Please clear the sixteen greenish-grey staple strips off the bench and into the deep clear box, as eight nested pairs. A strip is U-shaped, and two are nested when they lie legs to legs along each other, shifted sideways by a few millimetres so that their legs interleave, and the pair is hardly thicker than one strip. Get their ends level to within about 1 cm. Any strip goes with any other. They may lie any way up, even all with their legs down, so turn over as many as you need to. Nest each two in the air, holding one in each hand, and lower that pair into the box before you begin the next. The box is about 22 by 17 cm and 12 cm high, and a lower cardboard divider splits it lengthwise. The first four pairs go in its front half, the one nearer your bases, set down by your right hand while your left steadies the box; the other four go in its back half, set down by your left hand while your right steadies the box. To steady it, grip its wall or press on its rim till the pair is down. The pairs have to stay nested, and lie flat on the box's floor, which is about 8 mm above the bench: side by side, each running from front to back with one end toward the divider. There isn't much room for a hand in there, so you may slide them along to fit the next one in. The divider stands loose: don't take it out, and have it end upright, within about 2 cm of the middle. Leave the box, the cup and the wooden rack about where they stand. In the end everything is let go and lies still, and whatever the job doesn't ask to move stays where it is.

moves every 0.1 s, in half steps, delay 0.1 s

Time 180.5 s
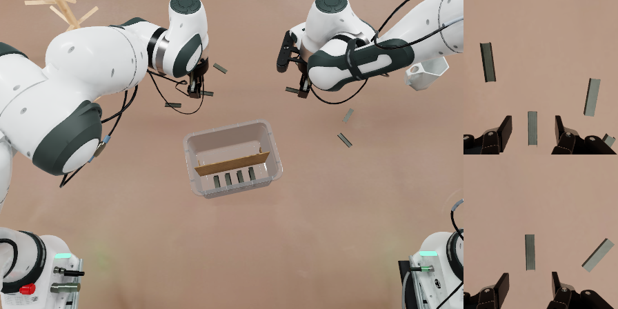C570 R553756398500600500528500596055e616617329 L472756399499600500515500599056e425624311

R504500496 L496494494
L496498492
L494502492
L494502492
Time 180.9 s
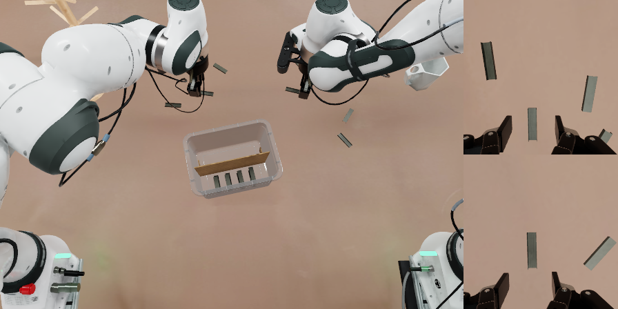C570 R553756397500600499527501596055e617617329 L472755399500600500516500599056e424623311

L496502496
hold
hold
hold
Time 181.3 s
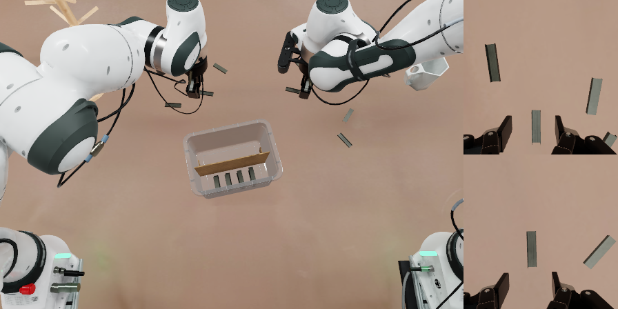C570 R554756397500600499528501596055e617617329 L471755398500600499516501599056e424622311

hold
hold
hold
hold
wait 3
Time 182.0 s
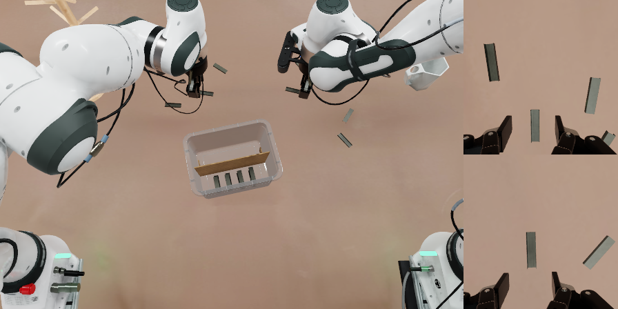C570 R554756397500600500528500596055e617617329 L471755398500600500516500599056e424622311

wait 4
R498506502 L492508502
R498512502 L488514504
R498512502 L488514504
R496514502 L486516506
R496516502 L486518508
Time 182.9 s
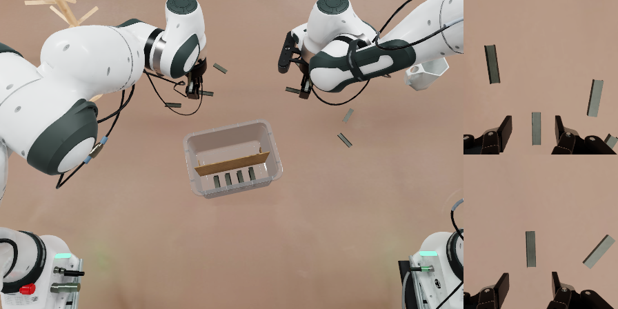C570 R554756397500600500528500596055e617617329 L471756398500600500516500599056e424622311

R494518502 L486520510
R494522502 L488520512
R492526504 L492522512
R492528504 L496522512
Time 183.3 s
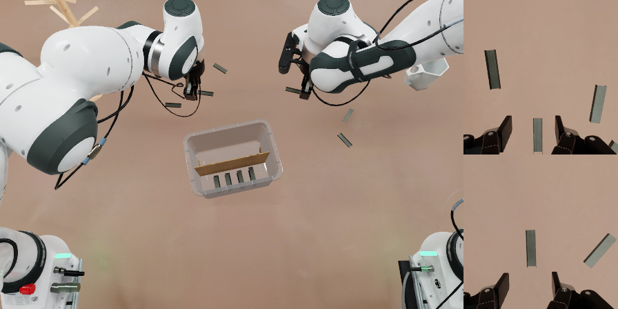C570 R554757397500600500528500596055e617617329 L469757398500600500516500599056e424622311

R490528504 L500524512
R490526504 L500522510
R490524506 L502520510
R490522506 L502516510
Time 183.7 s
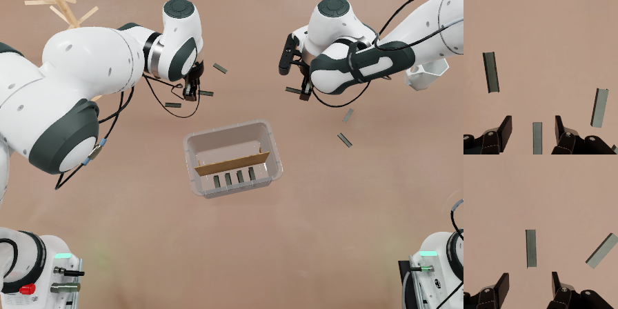C570 R554758397500600500528501596055e617617329 L468759398499600500516500599056e424623311

R490520506 L504514510
R490518506 L504514510
R490518506 L504514510
R490516506 L504512510
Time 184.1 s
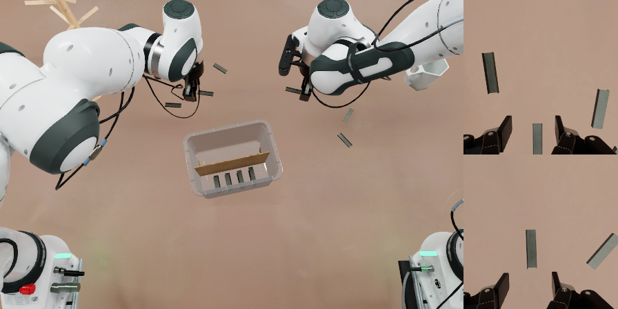C570 R554759397500600500528500596055e616618330 L468759398499600500516500599056e425623312

R492512508 L504510510
R494506510 L506504510
R496502510 L506500508
R498498506 L506498504
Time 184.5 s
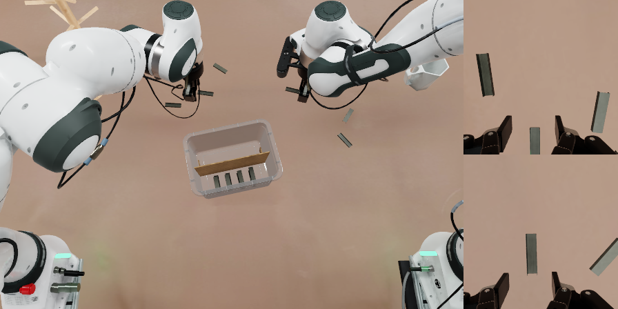C570 R553761397500600500528500596055e616619331 L468761399500600500516500599056e425624313

hold
R502496498
R502496496 L498498496
R502498496 L496500496
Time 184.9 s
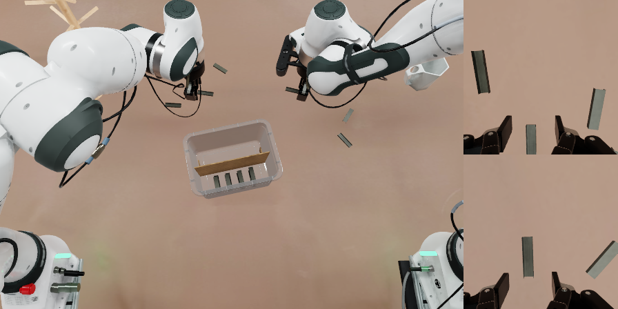C570 R553761398499600500528500596055e615620331 L469761399500600501516499599056e425625313

R502498496 L496500496
R504498496 L496500496
R504498496 L496500496
R502496498 L496498496
R502496498 L498498498
R502496498
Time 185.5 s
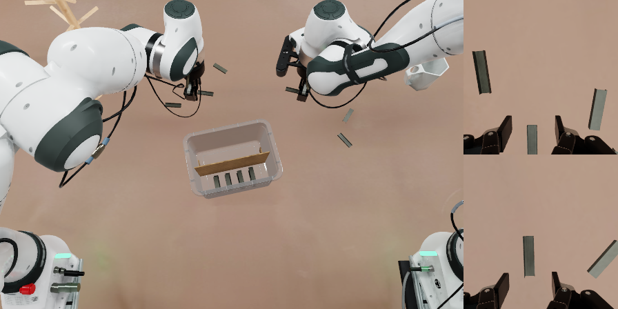C570 R553761398500600500528500596055e615620331 L469761399500600500516500599056e425625313

R502496498
R502496498
R502496498
R502496498
R502496498
R502496498
R502496498500500502460 L498498500500500500460
R502496498500500502460 L500498500500500500460
R502496498500500502460 L500498498500500500460
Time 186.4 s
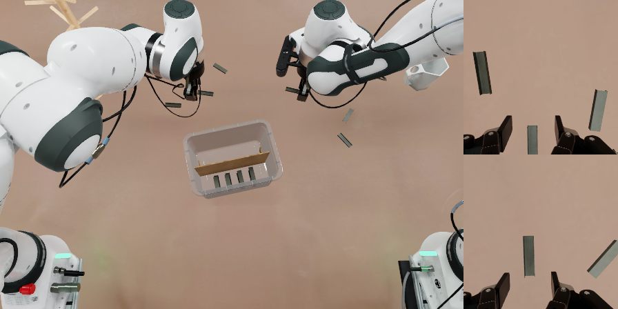C570 R553761398500600500528500596046e615620331 L469761399500600500516500599048e425625313

R502498498500500502461 L500498498500500500460
R502498498500500502476 L500500498500500500475
R502500496500500500486 L500500498500500500485
R502500496500500500486 L500500498500500500487
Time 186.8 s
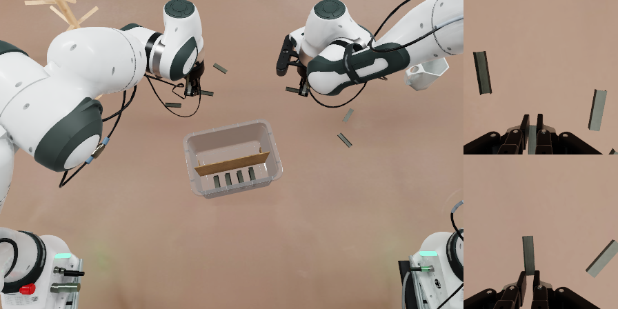C570 R553761398500600500528500596013e616620331 L469761399500600500516500599013e425625313

R500500496500500502486 L500500498500500500487
L500500498500500500487
hold
hold
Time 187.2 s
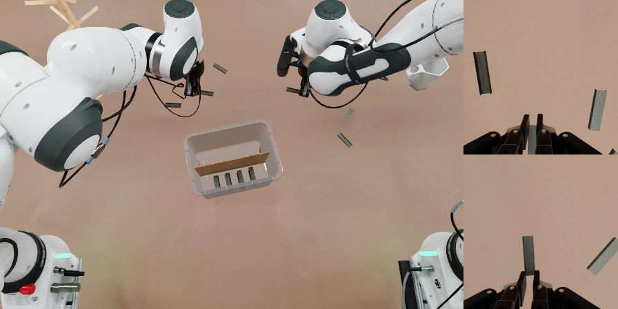C570 R554761397500600500528500596013e616619331 L469761399500600500516500599013e425625313

R496500500
R496500500
R492466498500504504490 L500468498498506490490
R490434496500508506490 L500434496498512482490
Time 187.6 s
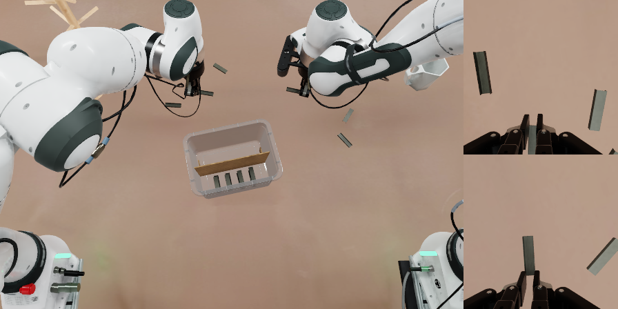C570 R553760397499600500528500596013e616619330 L469761399500600500516500599013e424624313

R478406488500516510490 L500412492498522468490
R470392478498522512490 L494400484497526460490
R459396463498526514490 L490400476499530454490
R447406455496530514490 L486404472503530452490
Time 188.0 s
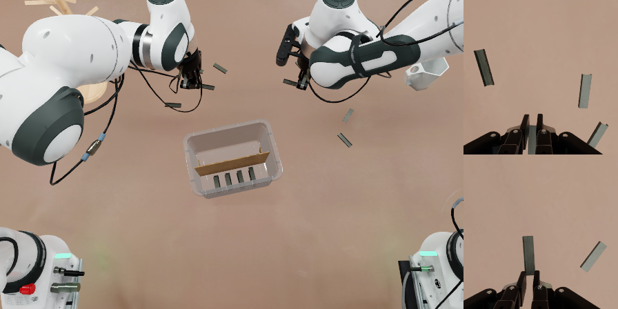C570 R549749397492600501535501594013e618614326 L470751400514599498525499597013e418618313

R437420449496532514490 L488408468507530452490
R431428449496532514490 L488412468509528452490
R427434451496532514490 L490414468511526454490
R423434455496534516490 L488416468513526454490
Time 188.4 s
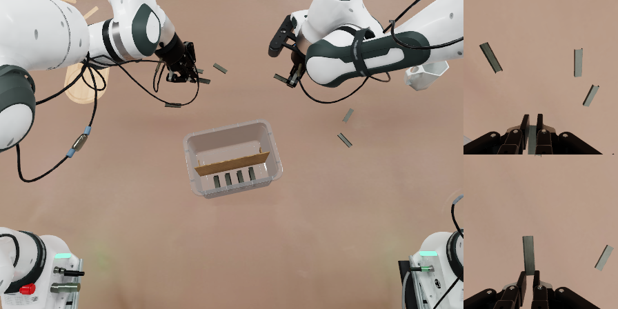C570 R539736390485599501547506588013e619607318 L470738397538592494538490592013e405609312

R421434455496534518490 L488416466513526456490
R417432455496532518490 L487414462513526454490
R417430455494532518490 L487414462515524454490
R417428457494532518490 L486414464517524454490
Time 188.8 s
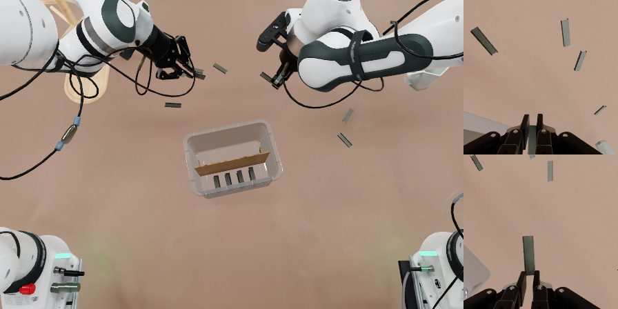C570 R527726384476597502558512580013e618603313 L470726393559581493546474585013e396603308

R417428457492532518490 L484414464519522454490
R417428457492532518490 L484414464519520454490
R415428457492532518490 L484416464521518454490
R415426457492532518490 L484416466521518454490
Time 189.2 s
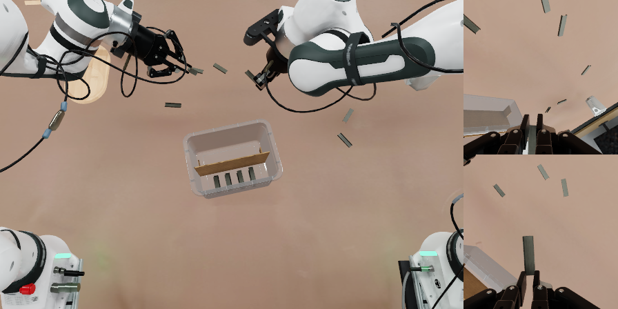C570 R516716377468595503567521571013e617601308 L469713389576564491547456577013e390599304

R413426457490532518490 L486418466521516456490
R413424459490532518490 L484418466523514454490
R411424459488530520490 L484418468523510454490
R407422461488530520490 L482420468523510454490
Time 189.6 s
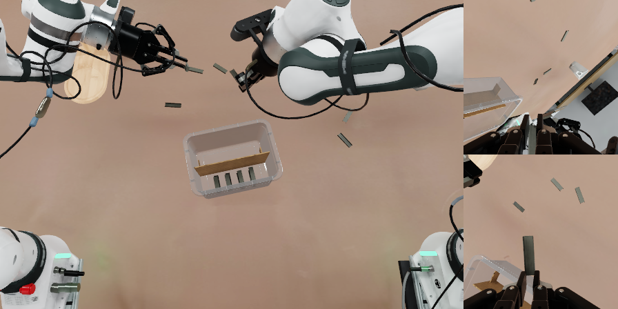C570 R504707370461592505575529560013e616599303 L469701385589544489540437567013e385597302

R405420463486530522490 L480422468525508454490
R403420463486530522490 L480422470525506454490
R403418463484528522490 L482422470525502454490
R403418461484528522490 L482424468525502454490
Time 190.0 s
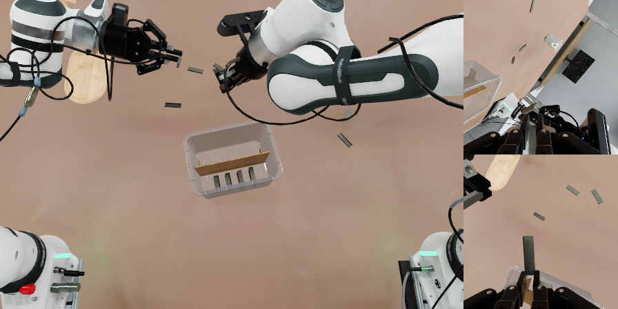C570 R492697363453588506579539548013e615598299 L468688381597522487525421556013e382596300

R403418461482528522490 L482424468525500456490
R401418461482528522490 L482424468523498456490
R401418461482528522490 L482424470523496456490
R401418461482526524490 L482426468523494454490
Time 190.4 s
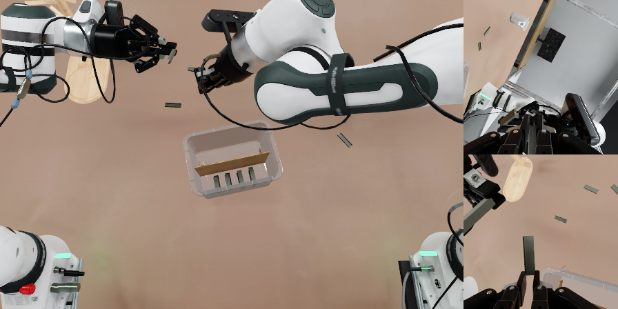C570 R480687357445583507580549535013e613597297 L467676377599498487504411545013e380596300

R401420463480526524490 L482426468523492454490
R401422463480526522490 L482428470523492454490
R400422465478526522490 L482430470521490456490
R396424467478524522490 L484432472521488456490
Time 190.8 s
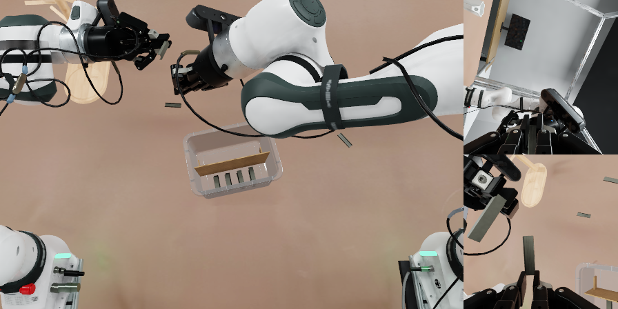C570 R469676349438578508577560521013e611597295 L465663373596475488480408532013e380596300

R396428471478524522490 L484434472519486456490
R394432475478522522490 L484436472519486456490
R394430479478522522490 L482440468517486456490
R396428481478522522490 L482444466517484456490
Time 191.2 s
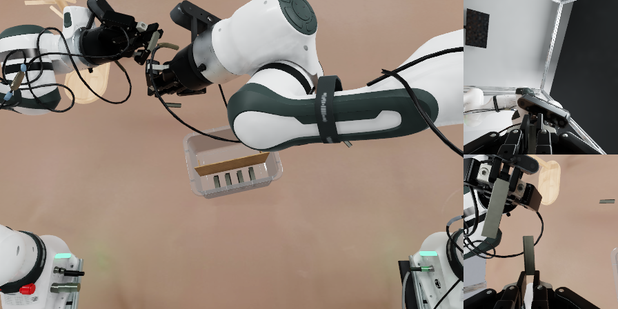C570 R458664342431572509572569507013e609598293 L462650369588453489455412519013e380596300

R422440497482516518490 L478470468510488466490
R448454509486512512490 L478496474504490478490
R468468520490508508490 L478514480500494488490
R478478524492506506490 L478520488498496492490
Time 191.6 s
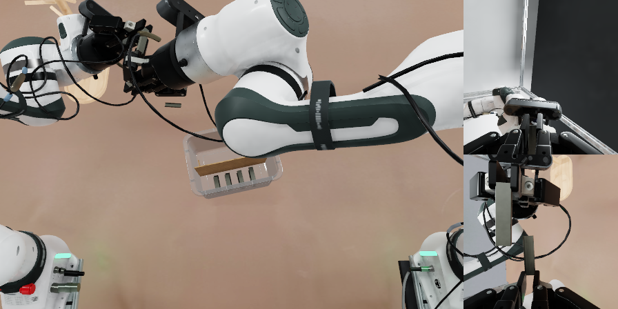C570 R451654338426567509567574497013e607598292 L459642364579439489440421509013e380596300

R482480520492504504490 L478520490496498494490
R486480518492504504490 L480520492496498494490
R488478516492504504490 L482520490
R490478514492504504490 L482522490496500496490e488508518
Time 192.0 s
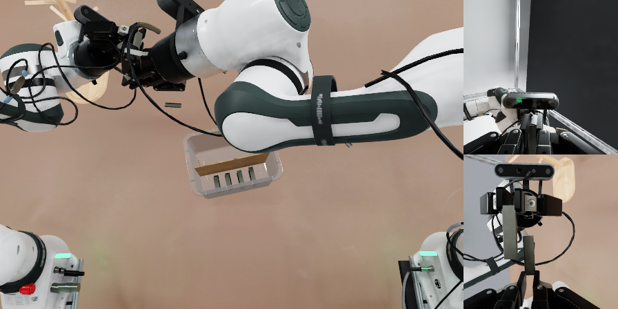C570 R451652340425566510566575496013e607598293 L456642362576436490436423506013e379596301

R492480510492504502490 L486522490e488506516
R492484508492502502490 L490520492
R492486506492502500490 L494520490
R492488506492502500490 L500520488
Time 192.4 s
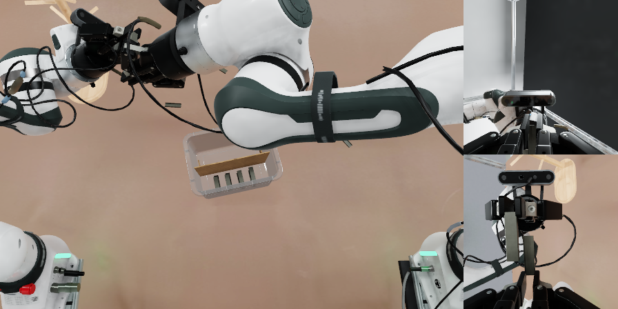C570 R450651341425565510565576495013e607598293 L454643363575434492434425505013e378596302

R492490504494502500490 L502520488
R492490504494502500490 L502520488
R494492504494502500490 L502520488
R494496504 L500516492
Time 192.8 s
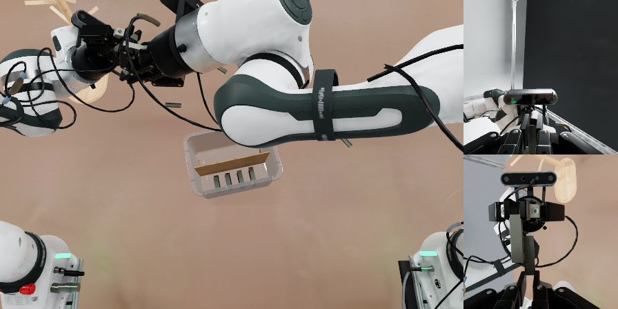C570 R450649341425565509565576494013e607598293 L454644362575434492434425507013e378597302

R494500504 L500510496
R494504502
R492504500
R492504498
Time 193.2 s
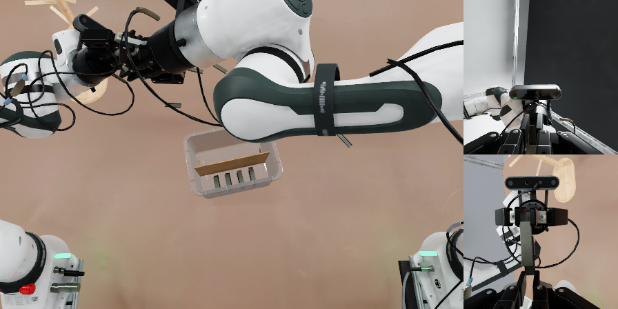C570 R450649342425566509565576492013e607598293 L454646361575434492435425508013e378597303

R492504498 L500496500
R494504500 L500496500
R494502502
R494502504
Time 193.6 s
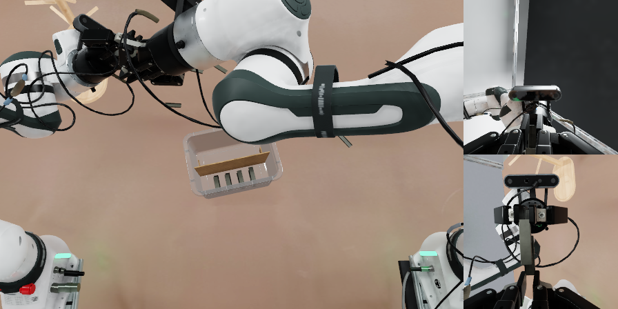C570 R450649341425566509565575492013e607598293 L454646361575434492435425508013e378597303

R496500504
hold
hold
hold
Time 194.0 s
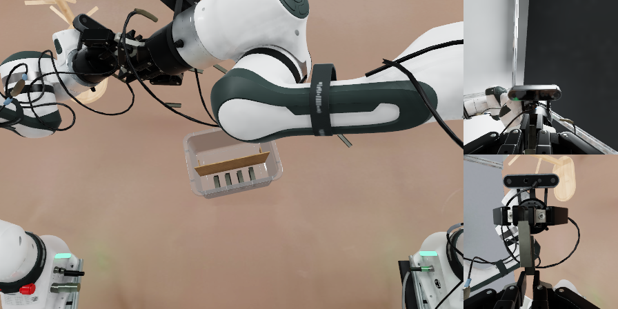C570 R449649342425566508565575491013e606599293 L454645361575434492435425508013e378597303

hold
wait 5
L492498496502502502490
L488496494502506502490
L486494496
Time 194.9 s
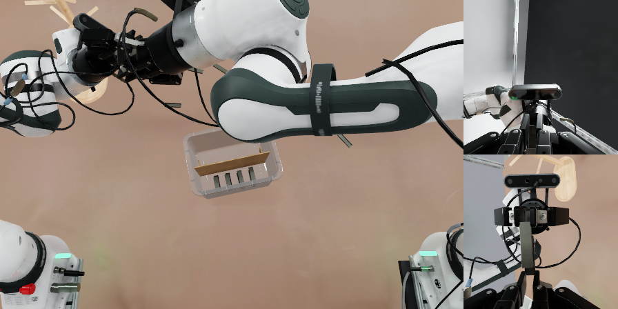C570 R449649342425565509565576491013e606599293 L454645361575435490435424508013e378597303

L484498494
L488502492
L490504492
L492504492
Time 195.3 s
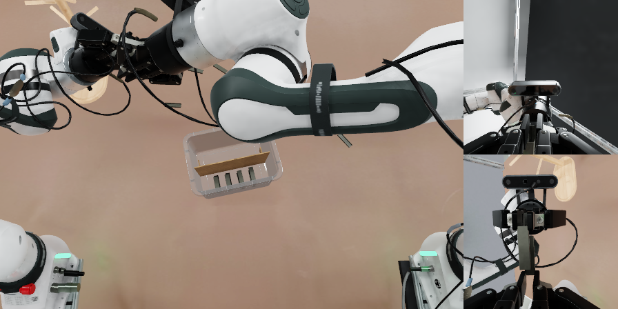C570 R449649342425565509565576491013e606599293 L453645360575435488436424509013e377597303

L490504492
L492506492
L492508494
L494508496
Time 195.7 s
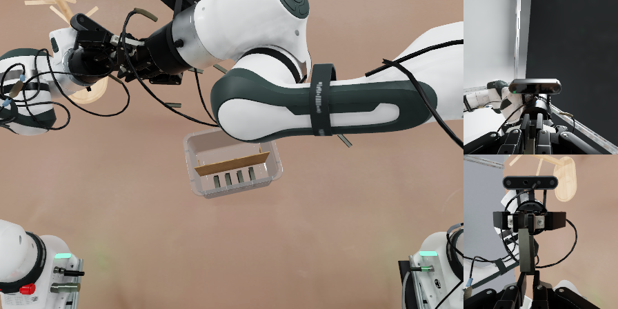C570 R449649342425565509565576492013e606599293 L452646359576436487436423509013e377597303

L494506496
L494506496
L494506496
L494506496
L494506498
L496504498
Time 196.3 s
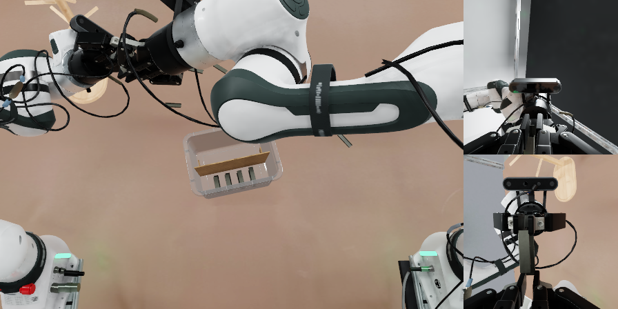C570 R449649342425565509565576492013e606599293 L452646359575436488436424509013e377597303

hold
hold
hold
hold
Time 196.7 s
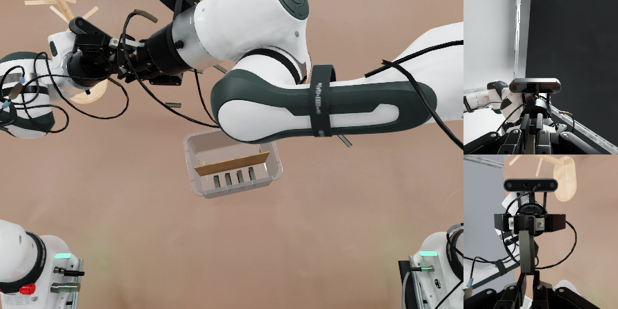C570 R449649341425565509565576492013e606599293 L452647358575435489436424509013e377597303

L500500502500500500519
L500500502500500500519
L500500502500500500519
L500500502500500500511
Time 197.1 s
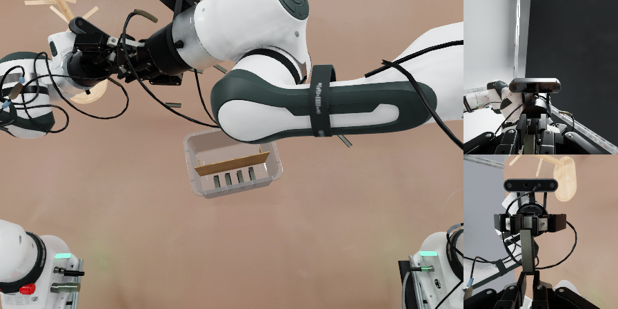C570 R449649341425565509565576492013e606599293 L452647358575435489436424509027e377597303

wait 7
L500502488500498502500
L500504478500496502500
L500504470
L500502470
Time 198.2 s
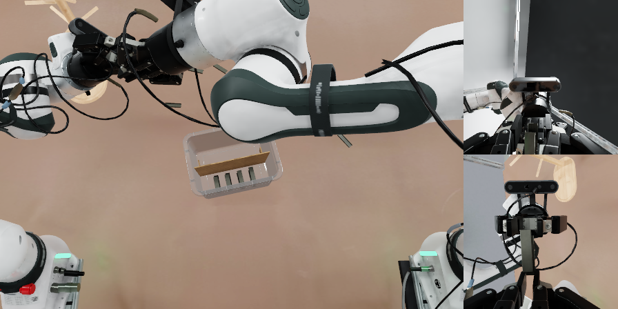C570 R449649342425565509565576492013e606599293 L451647358575435489436424508032e377597303

L500496468502496502500
L500492466
L500488464504496502500
L501488462
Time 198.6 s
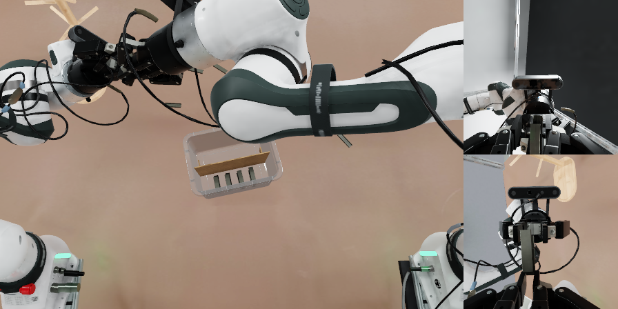C570 R449649342425565509565576492013e606599293 L451649356575435491435424507032e377597303

L501488460502496504500
L501488462
L502488468
L502488476
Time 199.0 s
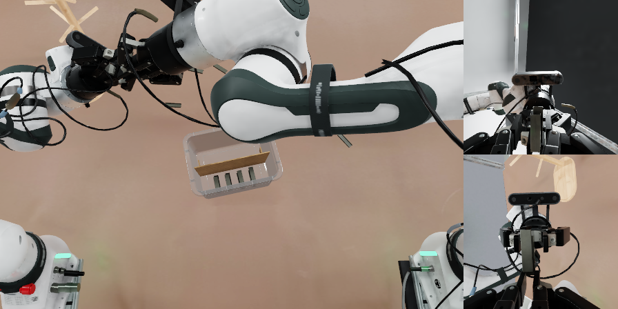C570 R449649342425565509565576492013e606599293 L451649353575435492435424507032e377596301

L502488482
L504490486
L504490488
L504492488
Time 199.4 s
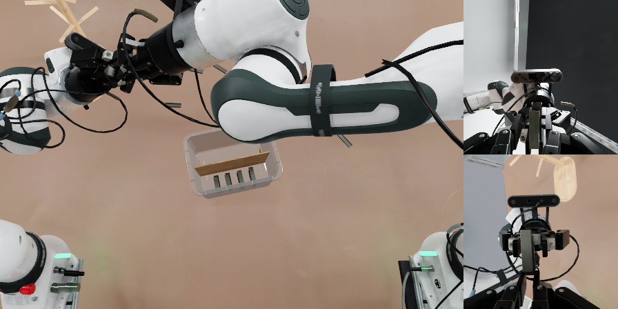C570 R449649342425565509565576492013e606599293 L451648351575435492435424506032e377595299

L504496492502500504468
L504498496502500504468
L504502500500500502469
L502502502500500500484
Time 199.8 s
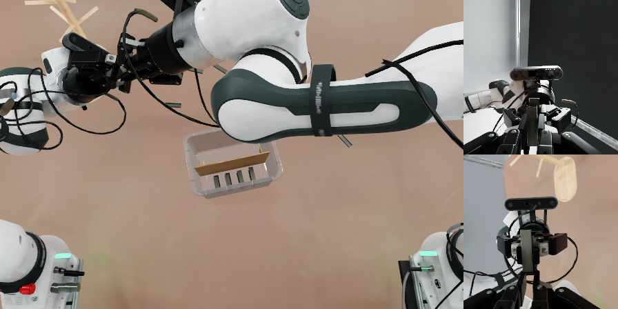C570 R449649342425565509565576492013e606599293 L451647350576436492436423505016e377594297

L502502504498500500485
L502502504498500500485
L500502504498500500485
L500502504
L500502504
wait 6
R500500500500500500518
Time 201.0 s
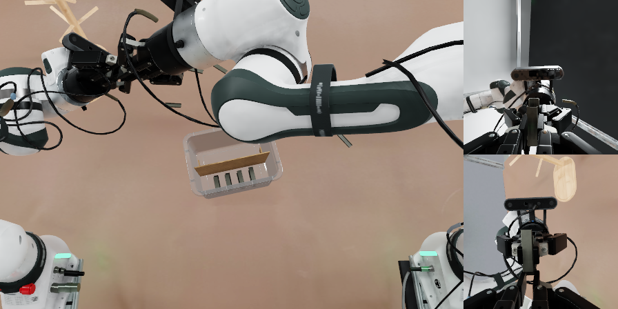C570 R449649342425565509565576492013e606599293 L451647350577437492437423505016e377594296

R500500500500500500518
R500500500500500500518
R500498500500500500510
hold
